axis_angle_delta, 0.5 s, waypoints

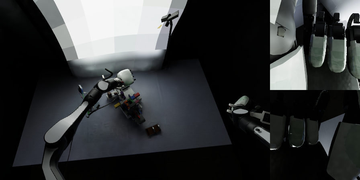R 264 -602 226, -49 -26 -83, -85 37 39, 28, tips 51 102 65, 57 51 71, 21 75 0, 32 74 -16, 44 72 -32. L 607 40 124, -2 -4 -100, 49 -87 3, 28, tips 37 -99 67, 39 -50 74, 15 -76 5, 31 -74 -7, 46 -73 -20. Camera 135 9 953, 45 -5 -89, -11 -99 0

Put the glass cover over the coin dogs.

right position: 0.0 0.0 0.0; rotation: -0.24 -0.97 -0.05 0.1; gripper: 3.4; thumb: 0.0 -0.1 0.0
left position: -3.3 10.9 1.3; rotation: -0.39 0.50 0.78 18.1; gripper: 3.4; index: 0.0 -0.1 0.0; middle: 0.0 0.0 0.0
